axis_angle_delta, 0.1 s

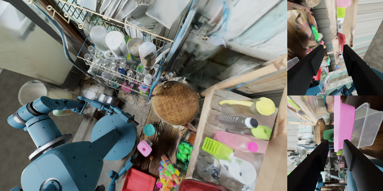R 145 -308 103, 99 16 -4, -3 -2 -100, 27. L 366 -35 338, 32 -93 20, -21 14 97, 36. Camera 495 24 1256, 9 12 -99, 80 -60 0

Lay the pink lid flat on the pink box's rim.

right position: -0.4 0.0 0.0; rotation: 0.20 0.85 0.48 0.3; gripper: 2.8
left rotation: 0.89 0.01 0.45 0.1; gripper: 3.6
